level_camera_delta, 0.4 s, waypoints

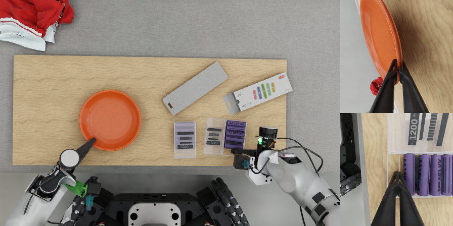R 203 807 -99, -56 82 12, 9 -8 99, 0. L -156 783 -76, 55 56 62, -35 83 -44, 4. Camera 830, 4 100 0, 100 -4 0

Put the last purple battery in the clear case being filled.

R500480500502505498500 L492524500500500500496
